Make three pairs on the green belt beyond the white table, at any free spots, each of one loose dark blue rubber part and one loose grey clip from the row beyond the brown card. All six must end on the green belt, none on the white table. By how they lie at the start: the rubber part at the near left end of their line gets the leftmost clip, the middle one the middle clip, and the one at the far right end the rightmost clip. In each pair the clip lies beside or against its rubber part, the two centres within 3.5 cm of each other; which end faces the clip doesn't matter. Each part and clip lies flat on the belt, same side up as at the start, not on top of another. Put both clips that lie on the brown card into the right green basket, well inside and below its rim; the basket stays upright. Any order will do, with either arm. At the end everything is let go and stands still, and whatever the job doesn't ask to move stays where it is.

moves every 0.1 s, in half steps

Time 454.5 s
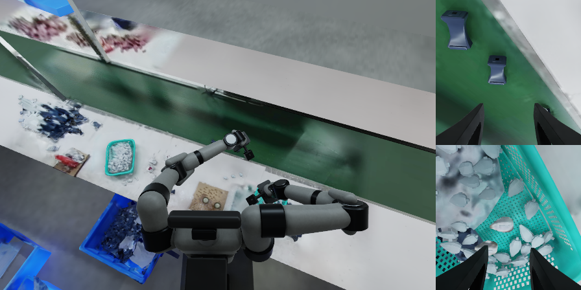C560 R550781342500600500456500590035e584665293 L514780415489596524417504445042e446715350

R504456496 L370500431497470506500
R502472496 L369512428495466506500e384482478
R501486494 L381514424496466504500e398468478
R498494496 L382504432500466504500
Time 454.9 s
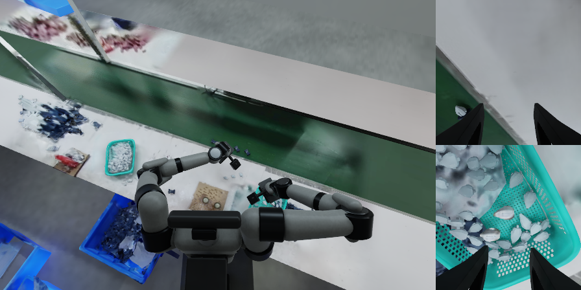C560 R550776342501600501456500590035e584662288 L492781399483597519431502427042e424713345

R498498496 L388496438500464502500
R499498494 L384502430498464504500
R498498496 L385508424498464504500e429450467
R498498496 L387506424498464504500e435442465
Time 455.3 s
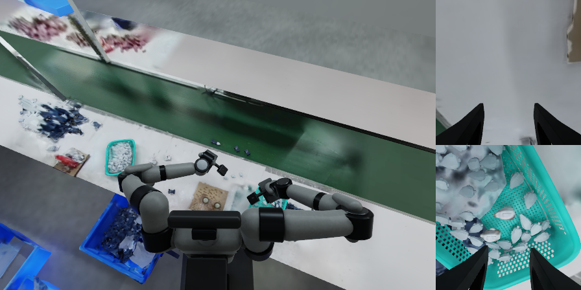C560 R550776342501600500456500590035e584662288 L471782385479597513451501413042e409707338

R500498496 L388498434500464504500
L392492439502464502500
L389500426498468502500
L385504422498468502500
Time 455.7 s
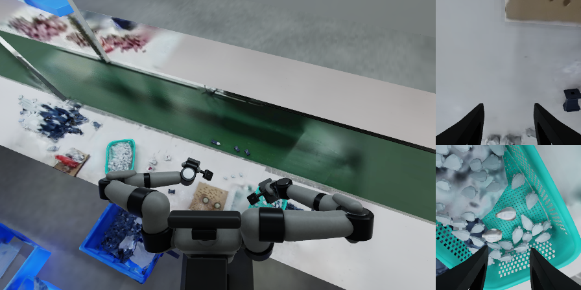C560 R550776342500600500456500590035e584662288 L451780374476597510472503404042e397699328

L387512420498470502500e443458430
L394516419496472502500e451458429
L416522437496478502500
L437530451496484502500
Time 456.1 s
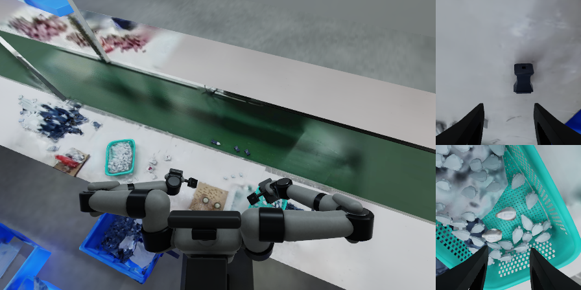C560 R550775342500600500456500590035e584662288 L433784361474597505487502401042e388694316

L467532470496492500500
L488528483
L497516494
L495510493
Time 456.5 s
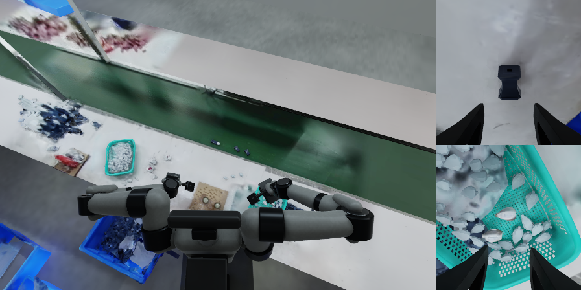C560 R550775342500600500456500590035e584662288 L431788358475597504489501401042e387695314

L498504498
L498502498e503494506
L498502496
hold
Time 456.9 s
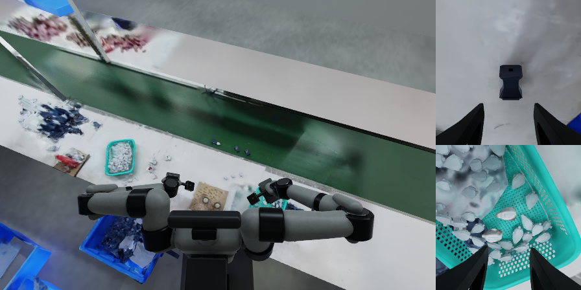C560 R550775342500600500456500590035e584662288 L430788359475597504490501401042e387695314

hold
L501502494
L500502496
hold
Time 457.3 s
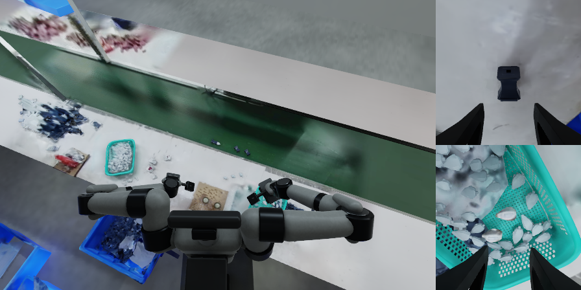C560 R550775342500600500456500590035e584662288 L431788358475597503489501401042e387695315

hold
hold
hold
L500508500
L500514498
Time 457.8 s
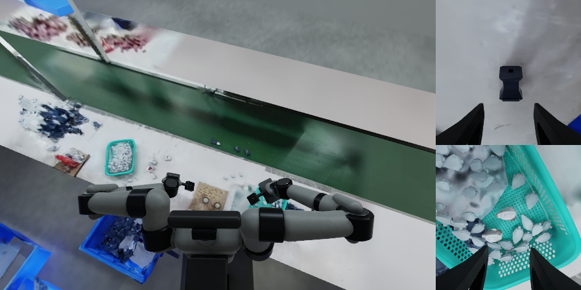C560 R550775342500600500456500590035e584662288 L430788359475597504489501401042e387695315

L500524496
L501530494
L500530496
L502524498
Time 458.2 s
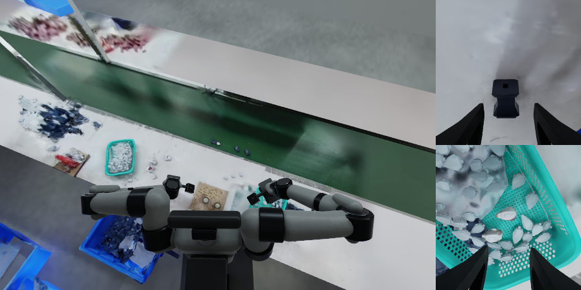C560 R550775342500600500456500590035e584662288 L430793358474597503490500401042e388698315

L504516502
L504512504
L504508504502500500488
L502506504502500500488e505498509
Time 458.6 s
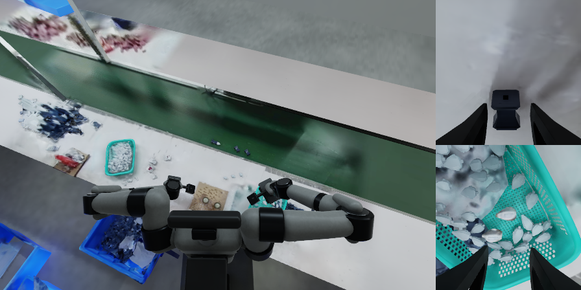C560 R550775342500600500456500590035e584662288 L431796358475597503489501401033e388700316

L502504500500500500480e505494509
L498500500500500500487
L499498506502500500493
hold
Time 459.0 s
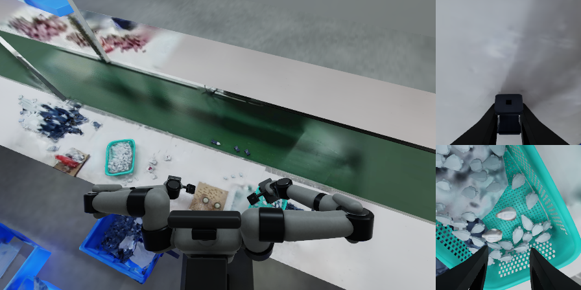C560 R550775342500600500456500590035e584662288 L431796358475597504489501401019e389699317

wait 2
L500484500500500500492
L500470500500500500492
L518440516500508500493
L533420531500514500490
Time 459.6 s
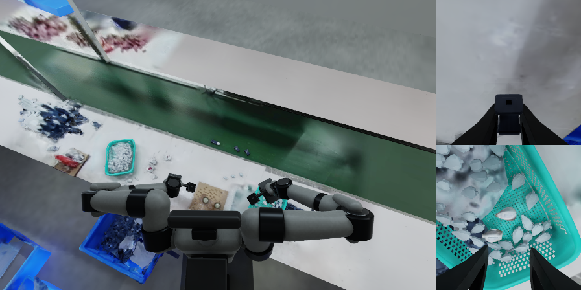C560 R550775342500600500456500590035e584662288 L432789359474597503487499401019e389696318

L566432563502524500490
L594454586502530498490
L604482587500534498490
L600492589502534498490
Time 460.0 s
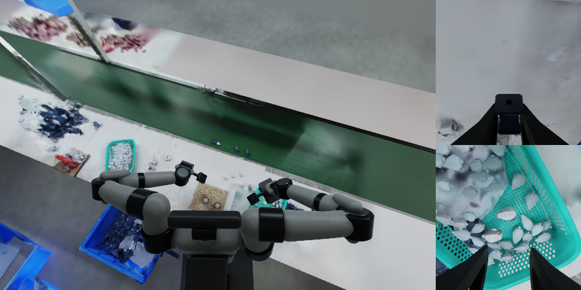C560 R550775342500600500456500590035e584662288 L448782374476597507468499405018e397695329

L599492590504536498490
L602494587502538498490
L602494587500538500490
L600494587500538500490
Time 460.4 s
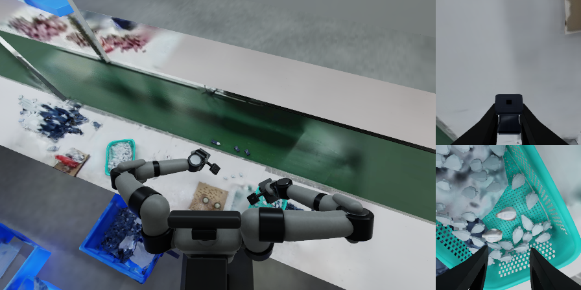C560 R550775342500600500456500590035e584662288 L467782392479597514444499417018e409699340

L602494585502538500490
L600494583502536498490
L602494583500536498490
L602494585500534498490
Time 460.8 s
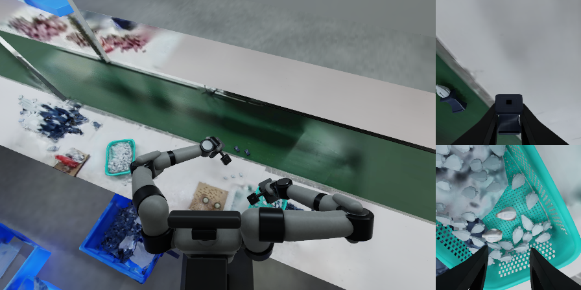C560 R550775342500600500456500590035e584662288 L485782409482597519426499433019e425703348

L601504579502532498490
L601510573502530498490
L585528551498522498490
L571536537498516498490
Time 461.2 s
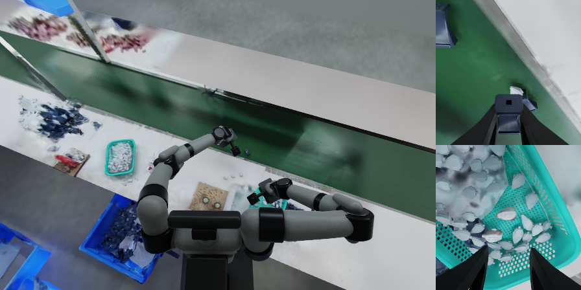C560 R550775342500600500456500590035e584662288 L501785424485596522415500447019e445705352

L546542519498512498490
L530544505498510498490
L518538498500506498490
L509534495
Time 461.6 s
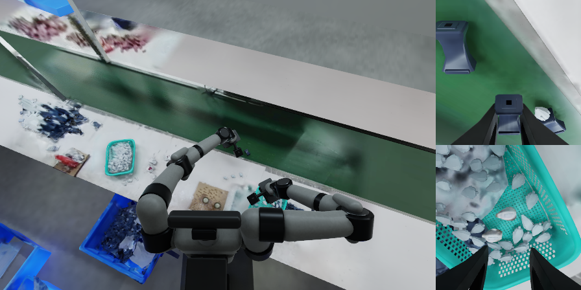C560 R550775342500600500456500590035e584662288 L505792426487596523413500451019e456707352

L509524495
L504520496
L504514496
L504510496
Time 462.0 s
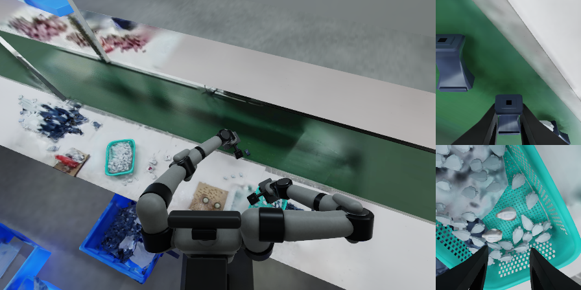C560 R550775342500600500456500590035e584662288 L505795426487596523413500451019e459708352

L504506498498502498514
L504504498
L504504498500500500522
L504504498500500500513
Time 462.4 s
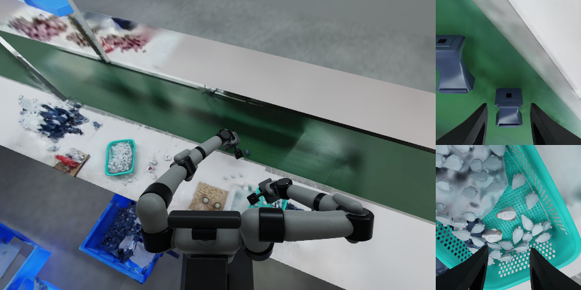C560 R550775342500600500456500590035e584662288 L506796426487596523413500451039e459708352

L504504496498500498506
hold
hold
hold
R493500509500494500500 L498486500
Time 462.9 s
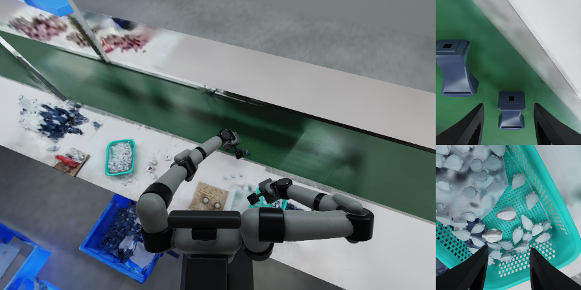C560 R550775342500600500456500590035e584662289 L506796426489597522413501451042e458708352

R486500519500486500500 L498470500
R472502539500466500500 L486430499502502502500
R464504559502448500500 L474398499
R457504566502434500500 L429402487504504504500
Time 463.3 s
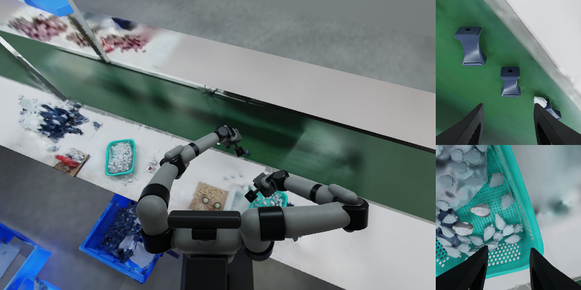C560 R544775350499600501434499575035e583663297 L506782423491597523411503454042e446704352

R454506560500426498500 L387426468503504506500
R456506560500422498500 L354466455501504506500
R454506560498422500500 L346490454499504506500e360468458
R454508560500422500500 L354498449500504504500e373470447
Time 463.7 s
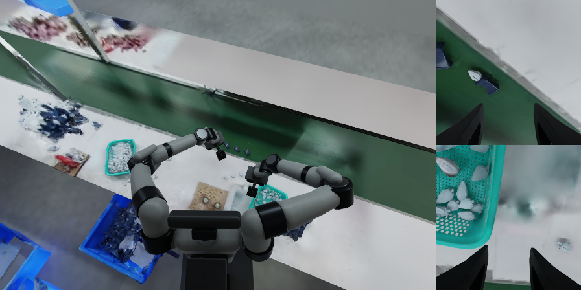C560 R537775362501600500404501529035e579667312 L482774414490596524409501459042e420696347

R450506561500420502500 L365500444500508502500
R448508559500422502500 L366506438500510502500
R446510561500424502500 L363500442500508502500
R446524555498426502500 L369492448502506502500
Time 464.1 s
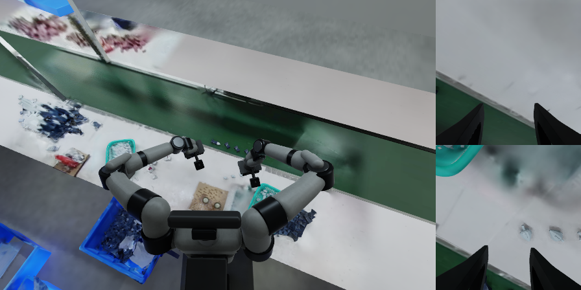C560 R529776375501600502404502474035e571672327 L457775402493597524406502465042e401688335

R446534553498430502500 L373494449502506504500
R459550532498448504500 L392496453e448468434
R469558513496462504500 L412496461500502502500e459476444
R484548500496482502500 L447500470
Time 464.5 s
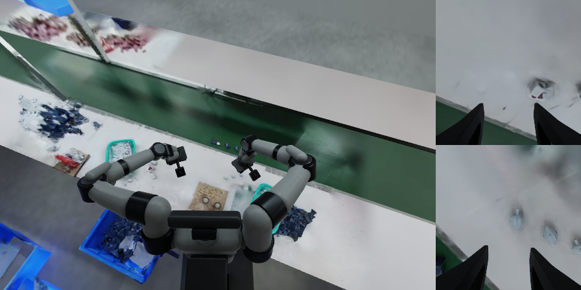C560 R524785382501600502418502443035e564681336 L437775394492597525406501467042e392681323

R488536497 L464502480
R490518499e502520502 L489500489
R494508501e504514500 L499500492
R494504499 L501500494
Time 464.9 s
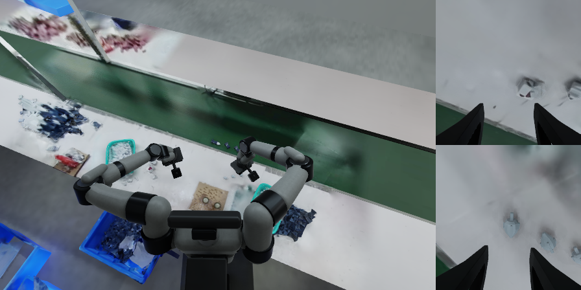C560 R522788382500600500418500442035e563685338 L434774393492596525406501467042e390680321

L501500494
L501500494
L501502494
L501502494
hold
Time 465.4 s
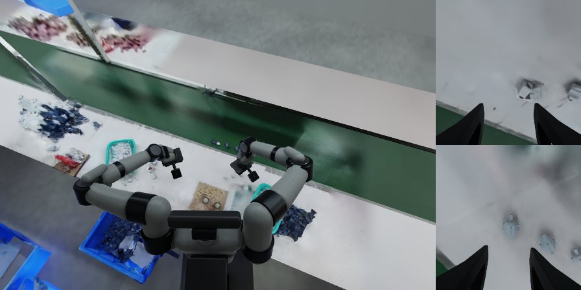C560 R522788382500600500418500442035e563685338 L435775393492597525405501467042e390680321

hold
hold
hold
R500508500
R500514498
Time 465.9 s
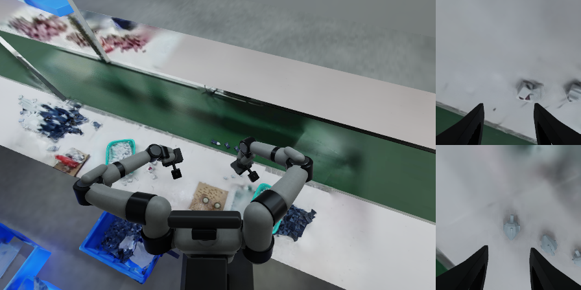C560 R522789382500600500418500442035e563685338 L435775392492597525405501467042e390680320

R500524496500498502500
R500530498
R498530498
R492526497
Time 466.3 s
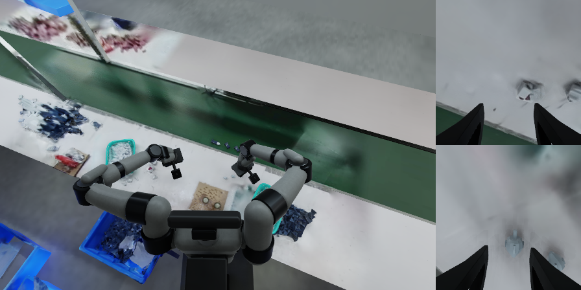C560 R524794381501600501419501441035e563688338 L435775392492597525405501468042e390680320

R492518499
R492514501
R494508501500500502488
R494506501500500502488
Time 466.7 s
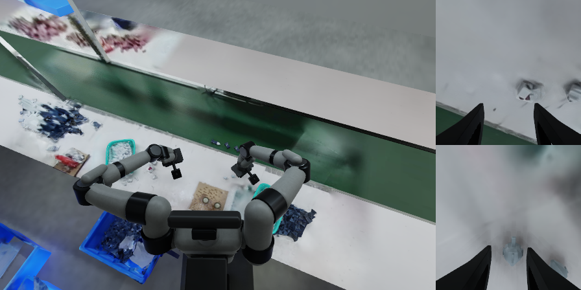C560 R524796381501600501419501441026e563690338 L435775392492597525405501468042e390680320

R494504501500500502480
R494504499500500502487
R494502499500500502494
R494502501
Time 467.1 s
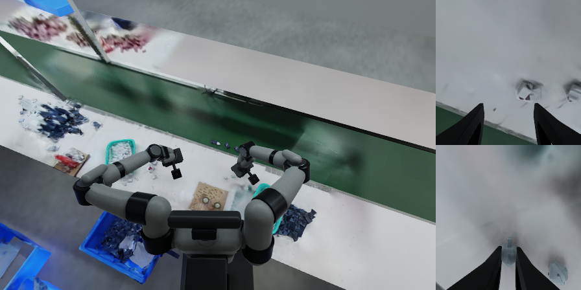C560 R524797381501600501419501441012e563690338 L435775392492597525405501468042e390680320

R494502501
R494502501
R496500500
hold
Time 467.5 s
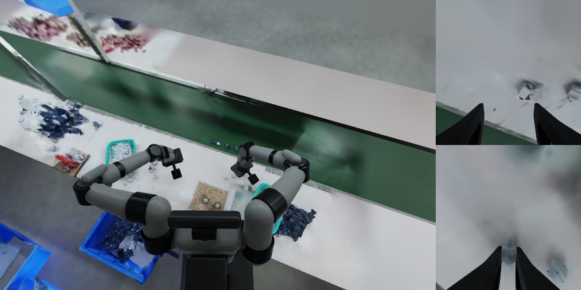C560 R523797381500600501419501441012e563690338 L435775392492597525405501468042e390680320

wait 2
R500486500
R500472498
R507452511500524500500
R517434526500548498500
R535442548502564496500
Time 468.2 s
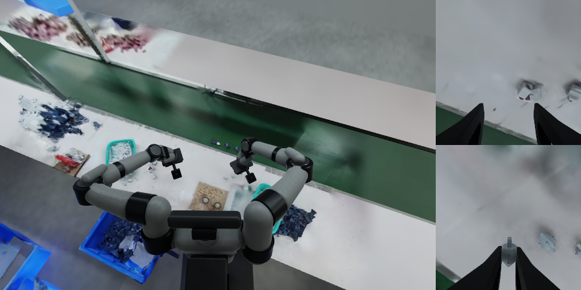C560 R522789383498600499409498459012e564686337 L435775392492597525405501468042e390680320

R540456562502572496500
R543474569502580496500
R540480564502580498500
R538488562500578498500
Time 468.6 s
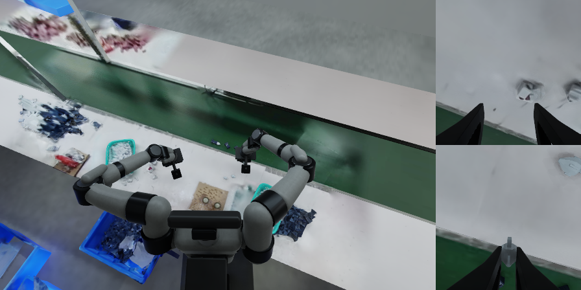C560 R528784395499600500401499514012e565684337 L435775392492597525405501468042e390680320

R540492560500578498500
R536498560500580498500
R533504556498578500500
R536506558498572500500
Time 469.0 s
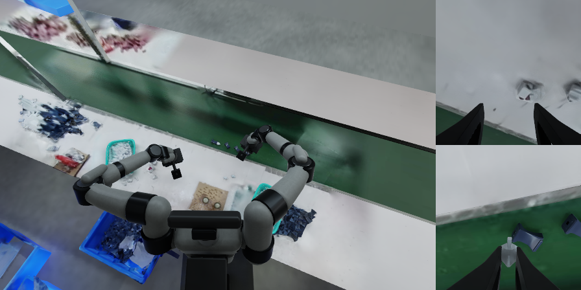C560 R537783409500600501424499565012e564686338 L435775392492597525405501468042e390680320

R526508557498568502500
R518520544498552502500
R511530533498536502500
R503534512496518502500
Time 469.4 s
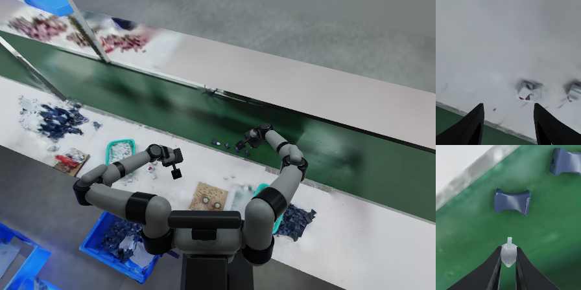C560 R541787418500600502450499587012e560692341 L435775392492597525405501468042e390680320

R496528500496504502495
R494514497
hold
R498496502
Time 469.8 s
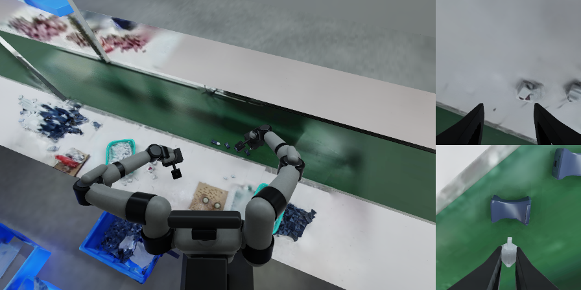C560 R541790418500600500452500588011e559694342 L435775392492597525405501468042e390680320

R500496502
R500496500500500500504
hold
R502498498500500500490
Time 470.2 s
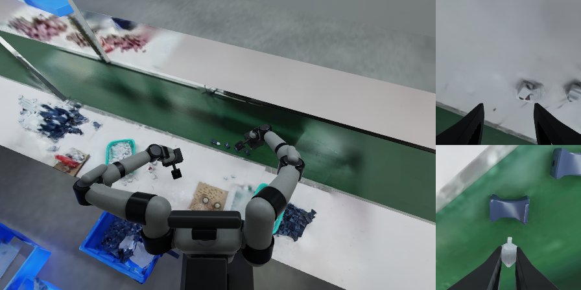C560 R541790418500600501452499587011e559694342 L435775392492597525405501468042e390680320

R500504498500500500507
R500512498
R502520498
R500528496
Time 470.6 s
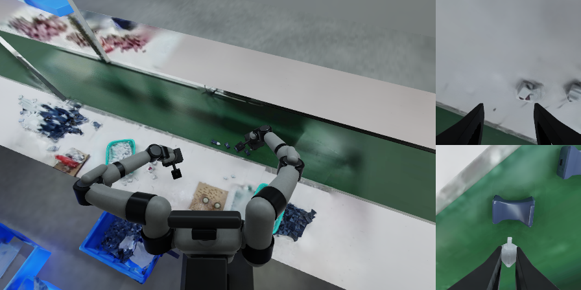C560 R542792418501600500452501588011e559695342 L435775392492597525405501468042e390680320

R496526498
R494522499
R494516501
R496512504
